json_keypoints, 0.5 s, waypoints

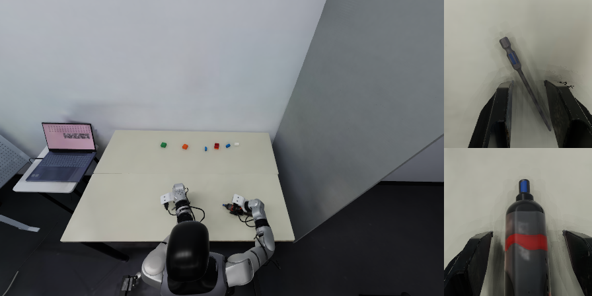R 326 -161 21, 23 67 -70, 95 -33 0, 60. L 350 145 13, -4 17 -98, 96 28 1, 26. Camera -77 -62 1004, 65 -4 -76, -2 -100 3
{"right": {"points": [297.4, -241.8, 105.5, 287.9, -148.3, 21.0, 363.1, -174.2, 21.3]}, "left": {"points": [355.1, 124.6, 130.7, 372.0, 151.3, 12.7, 327.8, 138.3, 12.4]}}

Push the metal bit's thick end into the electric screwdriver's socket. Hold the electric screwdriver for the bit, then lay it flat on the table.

{"right": {"points": [296.8, -240.2, 100.7, 313.6, -156.6, 15.7, 333.0, -163.1, 15.6]}, "left": {"points": [355.4, 125.9, 125.8, 358.2, 148.4, 7.5, 339.1, 142.5, 7.6]}}
